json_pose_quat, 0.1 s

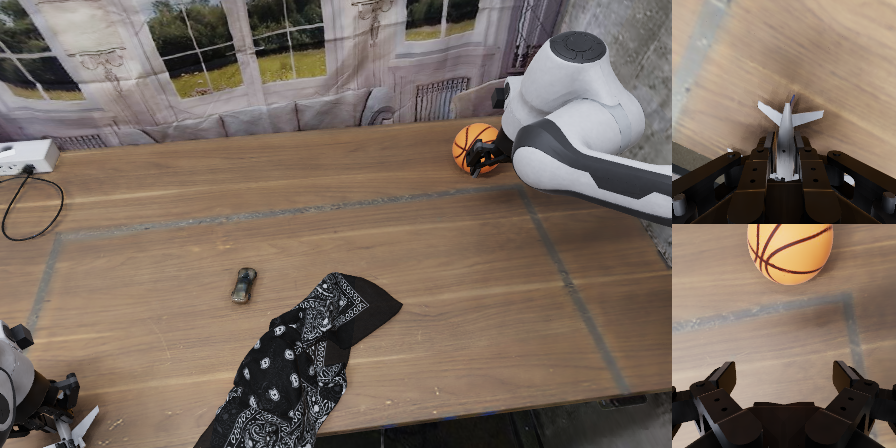R 690 -411 146, 24 -4 -97, -16 -99 0, 85. L 364 398 33, 0 0 -100, 48 -88 0, 15. Camera 106 -13 791, 61 -8 -79, -13 -99 0
{"right": {"position": [0.690, -0.411, 0.146], "rotation": [0.010, 0.989, -0.080, 0.122], "gripper": 0.085}, "left": {"position": [0.364, 0.398, 0.033], "rotation": [0.002, 0.969, 0.248, -0.001], "gripper": 0.015}}

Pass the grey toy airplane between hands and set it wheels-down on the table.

{"right": {"position": [0.678, -0.391, 0.151], "rotation": [-0.020, 0.991, -0.092, 0.095]}, "left": {"position": [0.365, 0.396, 0.058], "rotation": [0.004, 0.969, 0.248, -0.001], "gripper": 0.000}}
